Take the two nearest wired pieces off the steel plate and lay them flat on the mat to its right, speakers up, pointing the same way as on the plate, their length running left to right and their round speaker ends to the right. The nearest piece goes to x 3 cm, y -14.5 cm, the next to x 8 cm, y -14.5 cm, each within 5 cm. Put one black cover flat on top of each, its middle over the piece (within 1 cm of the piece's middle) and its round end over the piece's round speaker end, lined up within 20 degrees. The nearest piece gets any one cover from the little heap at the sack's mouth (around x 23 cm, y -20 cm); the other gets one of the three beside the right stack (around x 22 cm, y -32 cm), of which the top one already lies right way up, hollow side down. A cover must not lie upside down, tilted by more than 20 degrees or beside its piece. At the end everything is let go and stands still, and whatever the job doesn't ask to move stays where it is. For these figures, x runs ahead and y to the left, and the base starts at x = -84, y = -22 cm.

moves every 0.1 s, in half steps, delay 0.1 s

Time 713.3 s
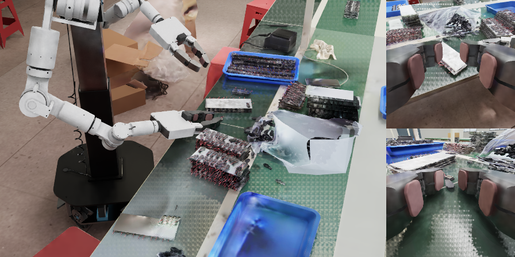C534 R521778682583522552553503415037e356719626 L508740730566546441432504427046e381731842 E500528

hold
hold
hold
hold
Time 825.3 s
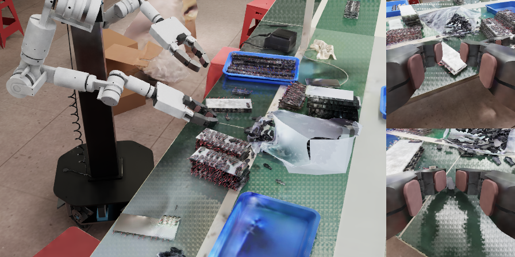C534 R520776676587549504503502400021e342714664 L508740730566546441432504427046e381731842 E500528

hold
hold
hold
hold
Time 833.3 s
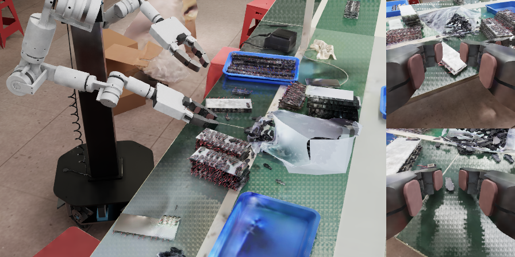C534 R520777675587549503502502400039e342713668 L508740730566546441432504427046e381731842 E500528

hold
hold
hold
hold
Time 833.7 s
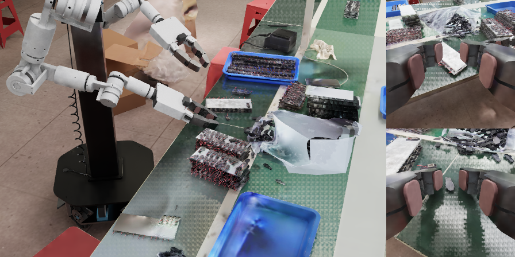C534 R520777675587549503502502400039e342713668 L508740730566546441432504427046e381731842 E500528

hold
hold
hold
hold
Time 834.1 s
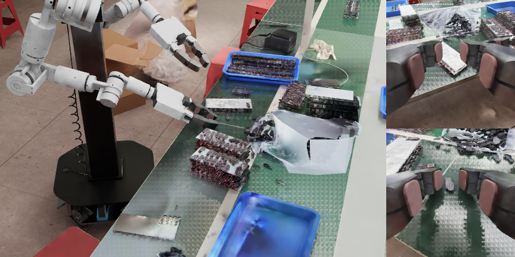C534 R520777675587549503502502400039e342713668 L508740730566546441432504427046e381731842 E500528

hold
hold
hold
hold
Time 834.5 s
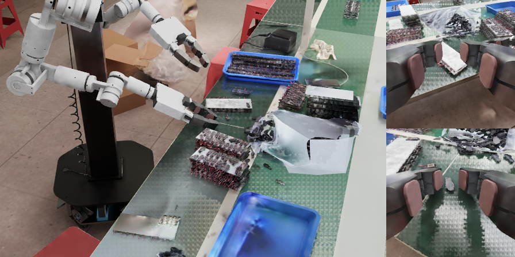C534 R520777675587549503502502400039e342713668 L508740730566546441432504427047e381731842 E500528

R500492500500500502505
R500480500500500502505
R502484500
R502494498e499500492
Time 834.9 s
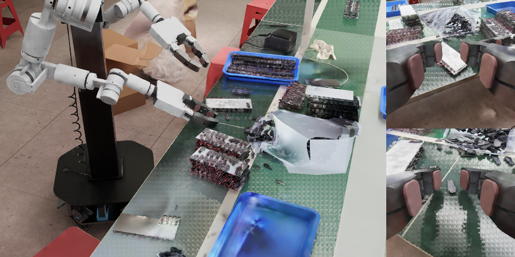C534 R520775676587550503503502400043e342712670 L508740730566546441432504427047e381731842 E500528

Re499502490
hold
hold
hold
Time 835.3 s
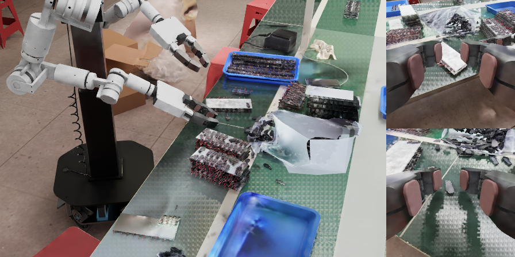C534 R520775675586550503502502400043e342712670 L508740730566546441432504427047e381731842 E500528

hold
hold
hold
R506492503501504508500
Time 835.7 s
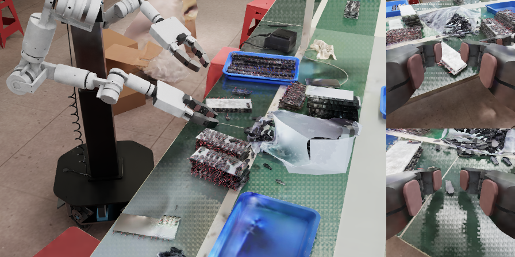C534 R520775675586550503502502400043e343712672 L508740730566546441432504427047e381731842 E500528

R516482504500510516500
R522472505502512516500
R523480507502512516495e566488569
R529486508502512516495e573498545
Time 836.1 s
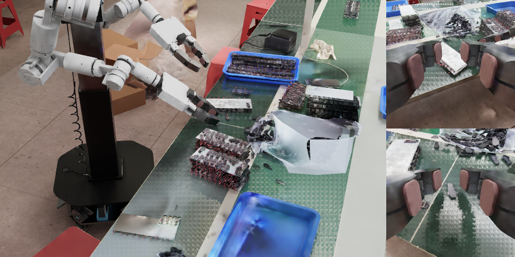C534 R522773676580560498496502400039e352710689 L508739730566546441432504427048e381730842 E500528

R535482508500508516500
R527486509503508510500
R528488505501506510491e563516498
R527496508500506514491e579528498 L500506498
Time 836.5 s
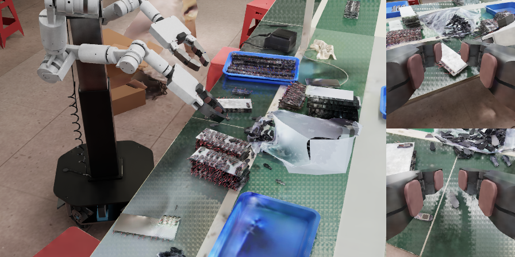C534 R527772678572569494489502401033e367709696 L508738730566546441432504427048e380726843 E500528

R535492507500508512500 L500506498
R531492508502508512500 L500506500
R521494511503504508500e558518485 L500504500
R522496505501504506492e552522472
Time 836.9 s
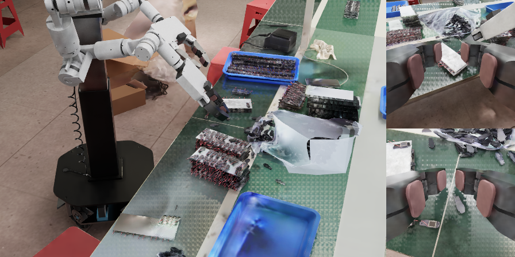C534 R532772680565576491484502401028e382713697 L508739730566546441432504427048e380726843 E500528

R518502500499506510492
R522498505501506508500
R519498508503504508500e558514473
R515500506503504508500e558522457
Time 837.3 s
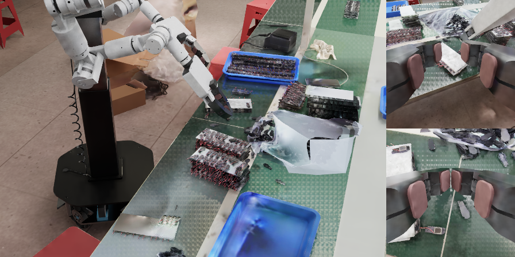C534 R535773681559580490480502402018e393714696 L508739730566546441432504427048e379726843 E500528

R521496497499504506500
R516500502
R510498503500502502500e531514464
R504502502501502504494e534518452
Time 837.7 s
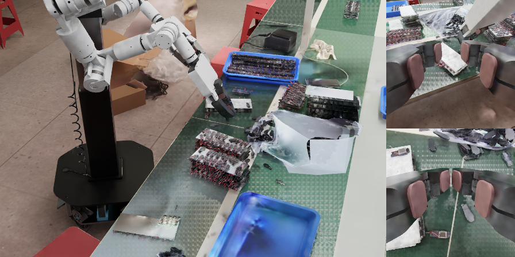C534 R538773682555583489477502403019e402716692 L508739730566546441432504427048e379726843 E500528

R509502493499500504494
R508504499499502504500
R506504501499504504500e533508466
R506504503e534512454
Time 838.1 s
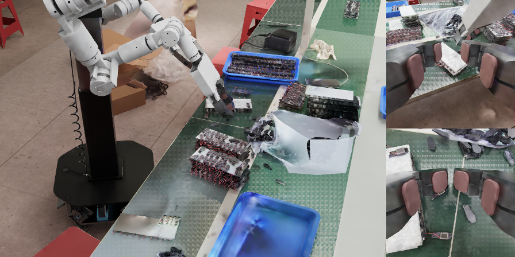C534 R539774683552585489475502403013e409718686 L508739730566546441432504427047e379726843 E500528

R509500493500500502500
R504502499501502504507
R504502501
R504502501e524504471
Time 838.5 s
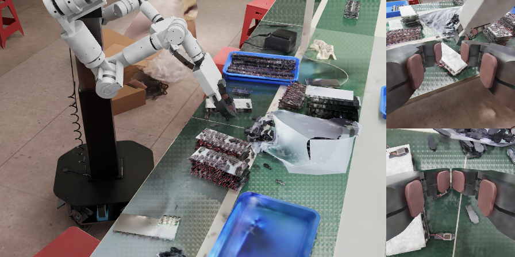C534 R540775683550586488474502403012e414719680 L508739730566546441432504427047e379726843 E500528

R504504501499502504505e529504465
R505502493
R506500501
R504502502502502502500
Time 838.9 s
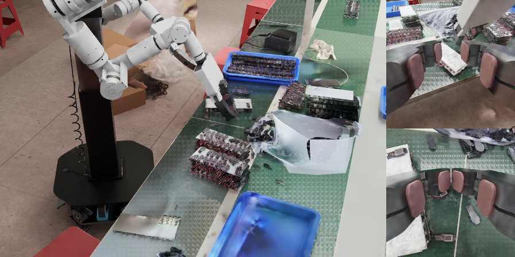C534 R540776683548587488473501404013e418719677 L508739730566546441432504427046e379726843 E500528

R504502502e522498485
R504502501502502502500e523498481
R505502495499500504500
R504500499
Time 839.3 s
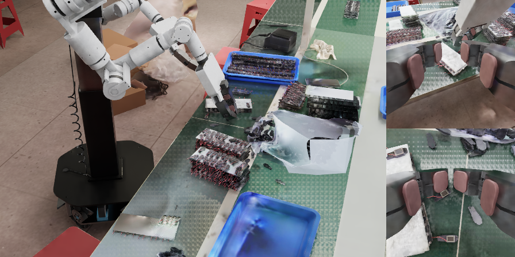C534 R541776683546588488472502404012e420719675 L508739730566546441432504427046e379726843 E500528

hold
hold
hold
hold
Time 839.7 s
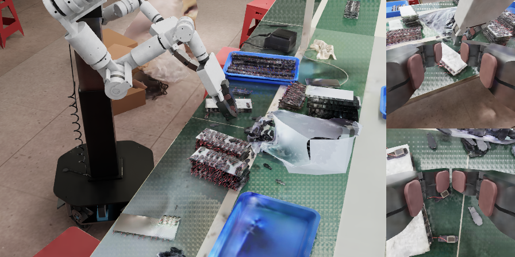C534 R541776684546588488472502404012e422719675 L508739730566546441432504427046e379726843 E500528

hold
hold
hold
hold
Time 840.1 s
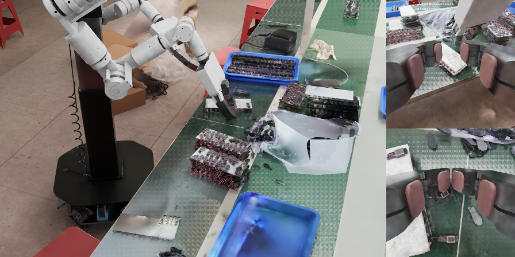C534 R541776684546588488472502404012e422719675 L508739730566546441432504427046e379726843 E500528

hold
hold
hold
hold
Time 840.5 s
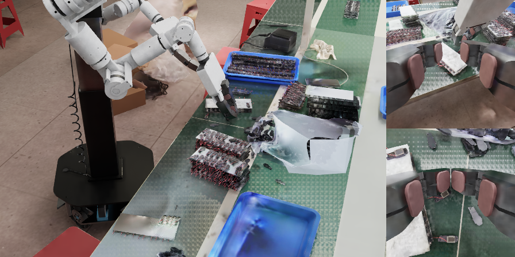C534 R541776684546588488472502404012e422719675 L508739730566546441432504427045e379726843 E500528

hold
hold
hold
hold
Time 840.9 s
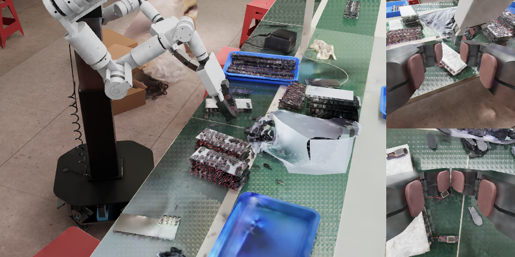C534 R541776684546588488472502404012e422719675 L508739730566546441432504427045e379726843 E500528

hold
hold
hold
hold
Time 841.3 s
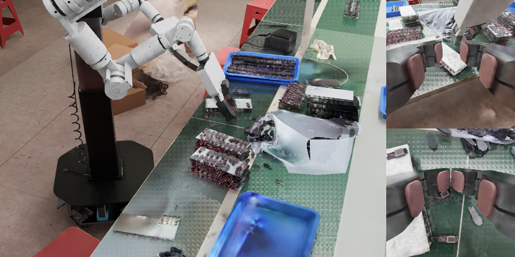C534 R541776684546588488472502404012e422719675 L508739730566546441432504427045e379726843 E500528

hold
hold
hold
hold
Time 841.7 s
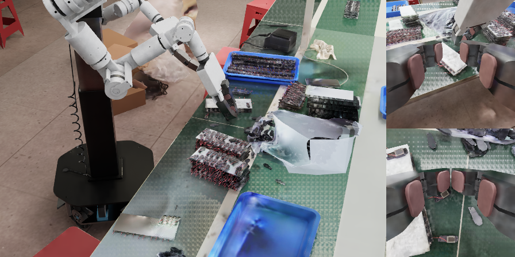C534 R541776684546588488472502404012e422719675 L508739730566546441432504427045e379726843 E500528

hold
hold
hold
hold
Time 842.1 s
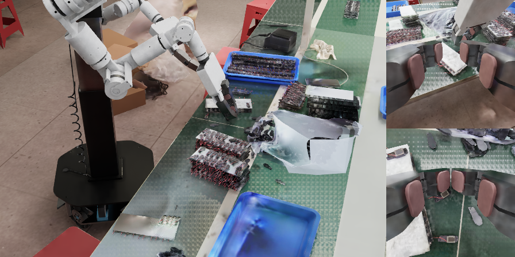C534 R541776684546588488472502404012e422719675 L508739730566546441432504427046e379726843 E500528

hold
hold
hold
hold
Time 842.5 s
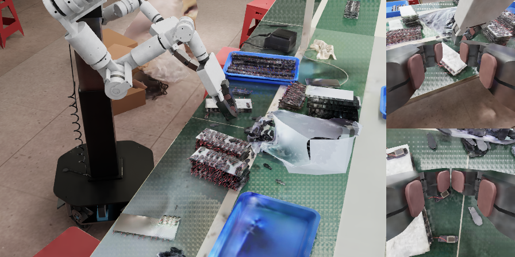C534 R541776684546588488472502404012e422719675 L508739730566546441432504427046e379726843 E500528

hold
hold
hold
hold
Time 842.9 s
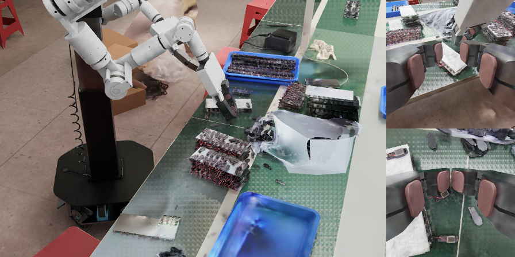C534 R541776684546588488472502404012e422719675 L508739730566546441432504427046e379726843 E500528

hold
hold
hold
hold
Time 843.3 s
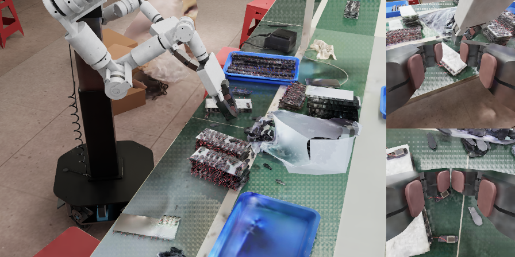C534 R541776684546588488472502404012e422719675 L508739730566546441432504427046e379726843 E500528

hold
hold
hold
hold
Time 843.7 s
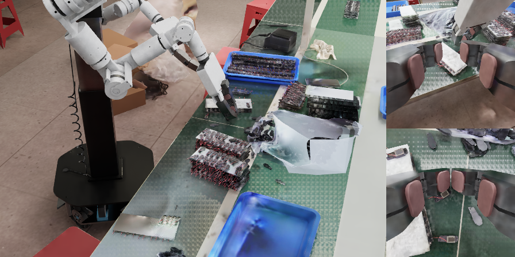C534 R541776684546588488472502404012e422719675 L508739730566546441432504427046e379726843 E500528

hold
hold
hold
hold
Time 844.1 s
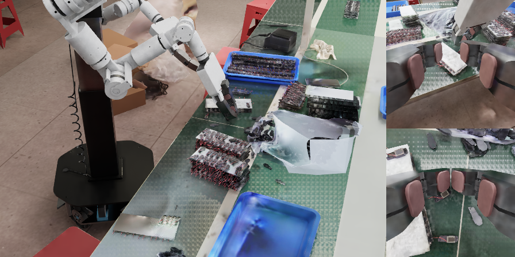C534 R541776684546588488472502404012e422719675 L508739730566546441432504427047e379726843 E500528

hold
hold
hold
hold
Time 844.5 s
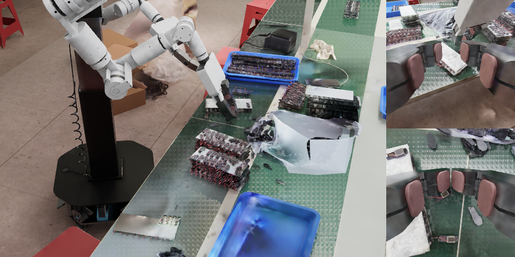C534 R541776684546588488472502404012e422719675 L508739730566546441432504427047e379726843 E500528

hold
hold
hold
hold
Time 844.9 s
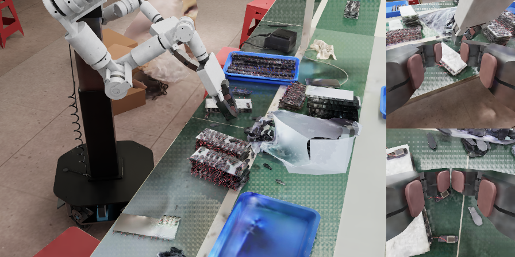C534 R541776684546588488472502404012e422719675 L508739730566546441432504427047e379726843 E500528

hold
hold
hold
hold
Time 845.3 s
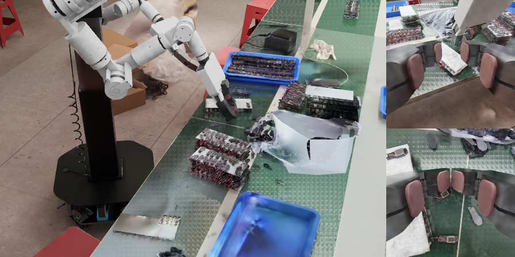C534 R541776684546588488472502404012e422719675 L508739730566546441432504427047e379726843 E500528

hold
hold
hold
hold
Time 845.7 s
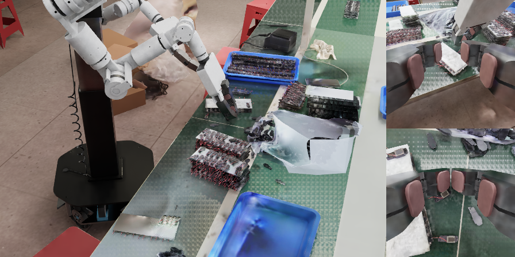C534 R541776684546588488472502404012e422719675 L508739730566546441432504427048e379726843 E500528

hold
hold
hold
hold
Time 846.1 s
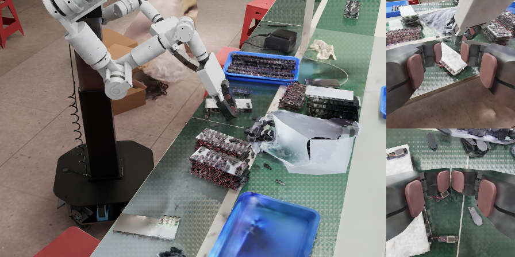C534 R541776684546588488472502404012e422719675 L508739730566546441432504427048e379726843 E500528

hold
hold
hold
hold
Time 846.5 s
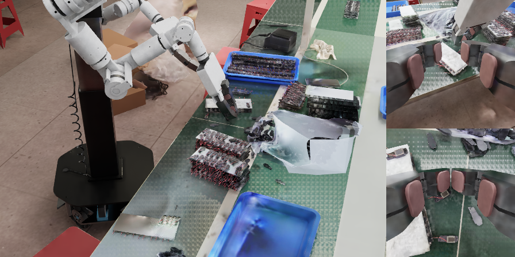C534 R541776684546588488472502404012e422719675 L508739730566546441432504427048e379726843 E500528

hold
hold
hold
hold
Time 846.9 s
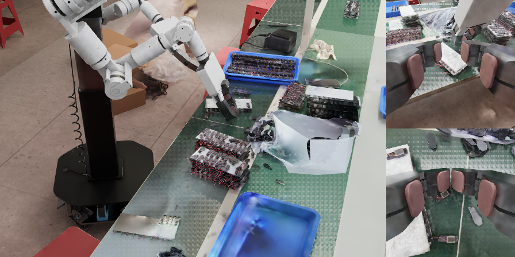C534 R541776684546588488472502404012e422719675 L508739730566546441432504427047e379726843 E500528

hold
hold
hold
hold
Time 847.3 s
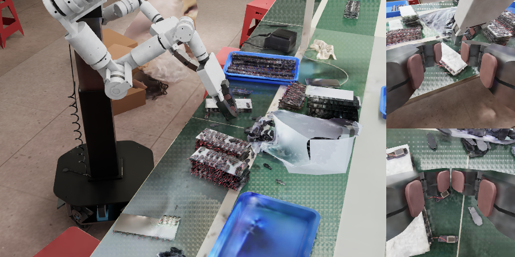C534 R541776684546588488472502404012e422719675 L508739730566546441432504427047e379726843 E500528

hold
hold
hold
hold
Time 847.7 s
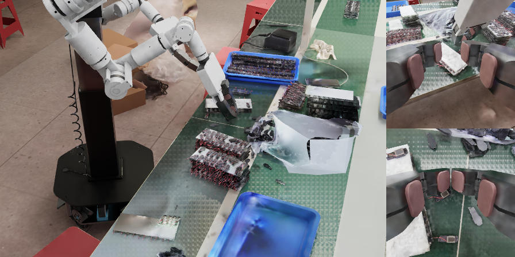C534 R541776684546588488472502404012e422719675 L508739730566546441432504427047e379726843 E500528

hold
hold
hold
hold
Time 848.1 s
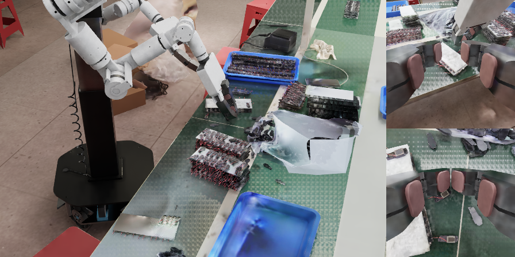C534 R541776684546588488472502404012e422719675 L508739730566546441432504427047e379726843 E500528

hold
hold
hold
hold
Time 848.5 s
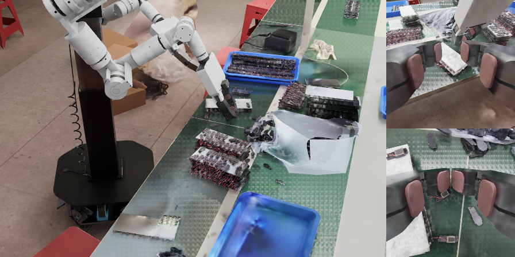C534 R541776684546588488472502404012e422719675 L508739730566546441432504427046e379726843 E500528

hold
hold
hold
hold
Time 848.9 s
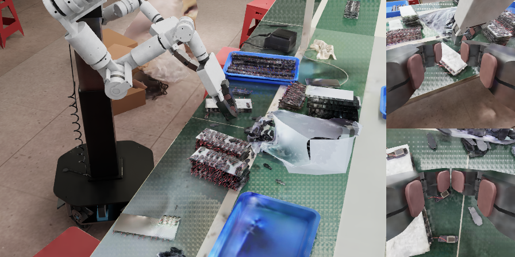C534 R541776684546588488472502404012e422719675 L508739730566546441432504427046e379726843 E500528

hold
hold
hold
hold
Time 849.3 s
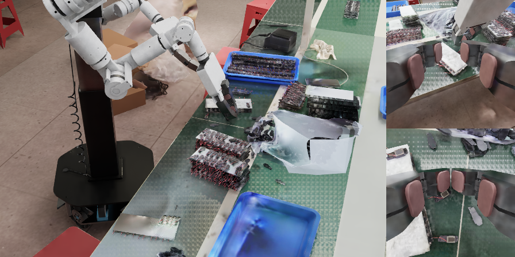C534 R541776684546588488472502404012e422719675 L508739730566546441432504427046e379726843 E500528

hold
hold
hold
hold
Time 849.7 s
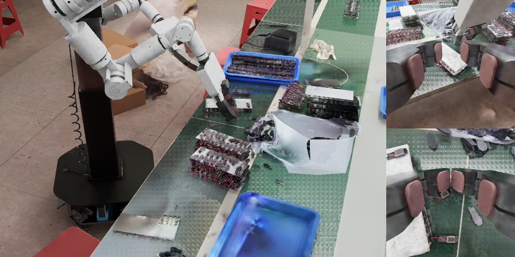C534 R541776684546588488472502404012e422719675 L508739730566546441432504427045e379726843 E500528

hold
hold
hold
hold
